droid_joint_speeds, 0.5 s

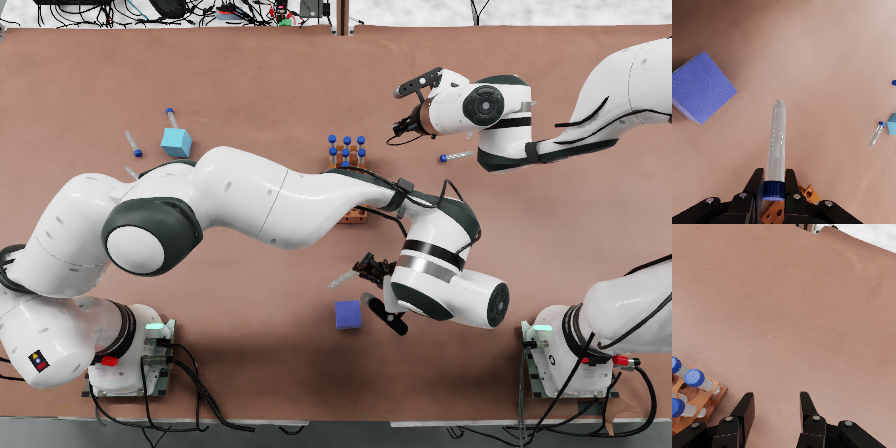R joints -5 17 36 -129 -75 168 69, 512 -152 167, 50 22 -84, 47 -88 5, 42. L joints -53 53 -54 -79 52 72 104, 124 -31 165, 34 54 -77, 46 62 64, 20. Camera -91 18 1045, 35 1 -94, 0 -100 -1

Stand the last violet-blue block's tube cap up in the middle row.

[-0.07, -0.03, -0.06, 0.00, 0.19, -0.17, 0.12, 0.53, 0.08, -0.12, 0.05, -0.09, 0.06, 0.05, -0.23, 1.00]
